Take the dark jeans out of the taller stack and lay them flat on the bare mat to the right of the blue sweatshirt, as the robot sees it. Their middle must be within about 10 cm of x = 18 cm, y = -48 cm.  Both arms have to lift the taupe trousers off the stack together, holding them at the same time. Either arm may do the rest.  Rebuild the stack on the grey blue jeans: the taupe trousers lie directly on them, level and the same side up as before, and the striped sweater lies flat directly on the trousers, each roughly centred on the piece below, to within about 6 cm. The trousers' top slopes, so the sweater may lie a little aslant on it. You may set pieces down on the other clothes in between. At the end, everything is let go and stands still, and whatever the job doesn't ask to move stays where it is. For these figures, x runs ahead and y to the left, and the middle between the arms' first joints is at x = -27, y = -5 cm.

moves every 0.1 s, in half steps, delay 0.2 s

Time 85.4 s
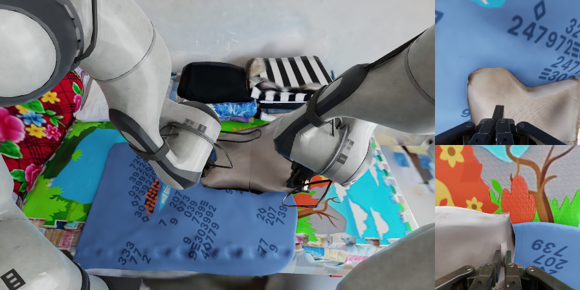C548 R556673367480597513491511401009e574520286 L498675384536589527496473596000e445528315

R500536514501500492491 L499532456
R500534518503500492491 L499528456
R502532520503500492491 L499528456
R502530522503500492491 L499526456
R502530520501500490491 L499524456
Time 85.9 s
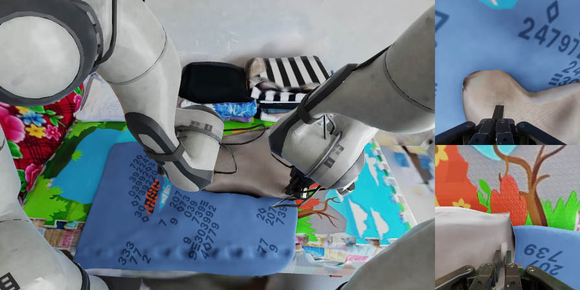C548 R556677364480597513491511401010e572521291 L498679382535590527496473596000e448530317

R502530520501498490491 L501524458
R502528520501498490491 L500520460
R502524520501500490491 L500516460
R502522520501500490491 L500514462
R502522520501500490491 L502512462
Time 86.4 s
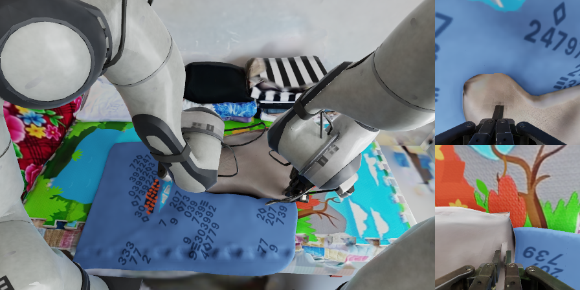C548 R556679363479597513491511401010e570521293 L498682381535590527496473596000e450531317

R502522520501500490491 L502510462
R502522520501500490491 L502512460
R502522518499500492491 L500510464
R503522512497502492491 L497508472
R505522507496502496491 L492506479
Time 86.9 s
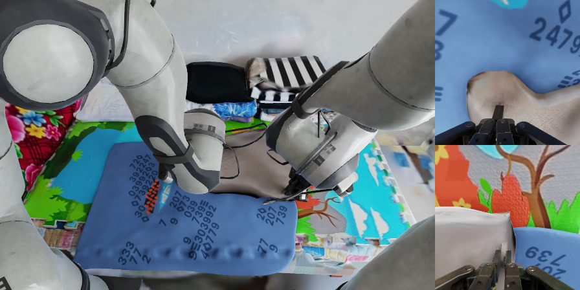C548 R556679365481597514492513401010e569521294 L499682379535590527496473596000e450531317

R504520500496504496491 L492506481
R504518500496504498491 L492504483
R504516498496504498491 L492504485
R504516498 L491504487
R504516498 L491504487
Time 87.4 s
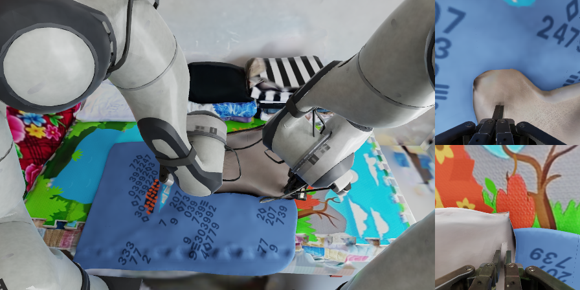C548 R556680366482597515493514401009e568522296 L499683378534590526496473596000e451531317

R504516498 L491502487
R504516498496502498491 L491502489
R504516498496502498491 L491502489
R504516498496502498491 L493502489
R504516498496502498491 L493502489
R504516498496502498491 L493502489
R504516498494502497491 L493502489
R504516498494504497491 L493502489
